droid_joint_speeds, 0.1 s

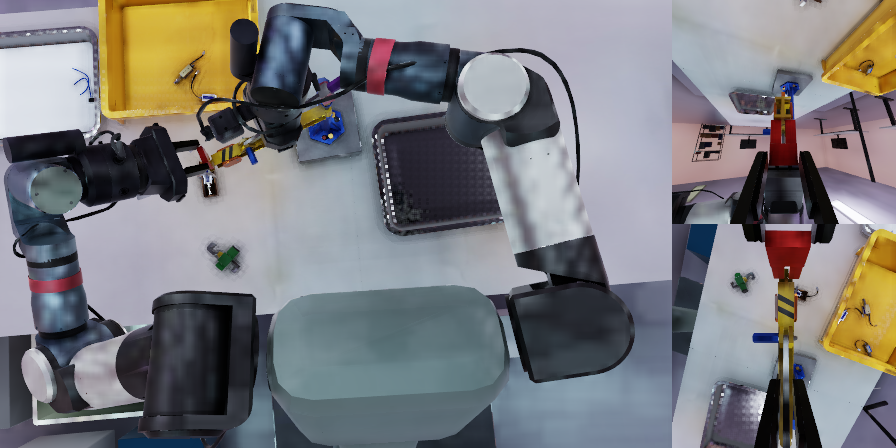R joints -113 -19 76 -67 -97 75 -126, 341 144 257, -7 20 -98, 93 36 1, 9. L joints -6 49 30 -116 99 87 -30, 295 266 270, 26 -72 -64, 94 33 1, 30. Camera 64 52 1138, 11 -1 -99, -8 -100 0

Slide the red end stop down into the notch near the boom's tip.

[0.00, 0.00, 0.00, 0.00, 0.00, 0.00, 0.00, 0.80, 0.01, -0.02, -0.01, 0.01, -0.02, 0.00, 0.03, 1.00]
